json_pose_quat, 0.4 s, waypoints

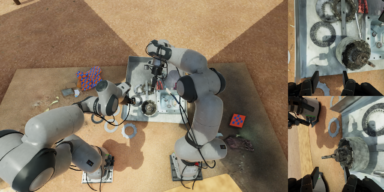R 438 -95 198, -76 24 -61, 60 -11 -79, 54. L 332 66 195, 13 -32 -94, -10 -95 31, 50. Camera -93 -31 1139, 46 0 -89, -3 -100 -1
{"right": {"position": [0.438, -0.095, 0.198], "rotation": [0.367, -0.702, -0.558, 0.248], "gripper": 0.054}, "left": {"position": [0.332, 0.066, 0.195], "rotation": [0.160, 0.984, -0.037, 0.074], "gripper": 0.050}}

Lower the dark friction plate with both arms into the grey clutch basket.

{"right": {"position": [0.441, -0.097, 0.205], "rotation": [0.369, -0.701, -0.556, 0.251], "gripper": 0.060}, "left": {"rotation": [0.160, 0.984, -0.036, 0.074]}}
